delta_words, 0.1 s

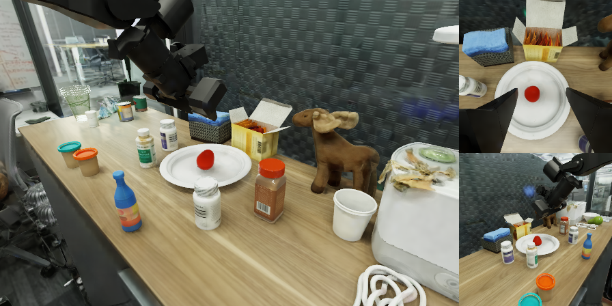R -61 156 501, 42 77 48, 75 0 -66, 66. Camera 308, 0 45 90, 100 1 0

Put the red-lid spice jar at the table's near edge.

R right 32 down 6 near 33 cw 5 close 1
